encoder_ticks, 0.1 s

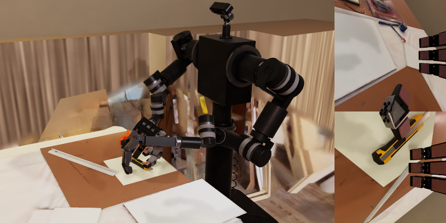R joints 155 -109 -157 -46 -35 7 53, 630 150 59, 3 73 -68, 99 8 12, 53, tips -25 92 160, -27 144 171, -33 167 148, -30 185 120. L joints 59 92 77 88 132 31 74, 724 411 140, 47 -67 -58, -85 -53 -8, 76, tips -26 -97 159, -11 -174 183, -16 -199 159, -17 -215 129. Torso joints 69. Base. Camera 1203 1667 878, -41 -85 -34, -90 43 0
3813,806,256,1529,1655,2129,2648,53,-25,92,160,-27,144,171,-33,167,148,-30,185,120,2718,3095,2927,3046,3548,2404,2887,76,-26,-97,159,-11,-174,183,-16,-199,159,-17,-215,129,69,0,0,2048

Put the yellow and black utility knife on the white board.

3888,888,169,1362,1925,2238,2500,52,-26,92,160,-27,144,171,-33,167,148,-31,185,120,2718,3095,2927,3046,3548,2404,2887,75,-25,-97,159,-11,-174,183,-16,-199,159,-17,-216,129,69,0,0,2049
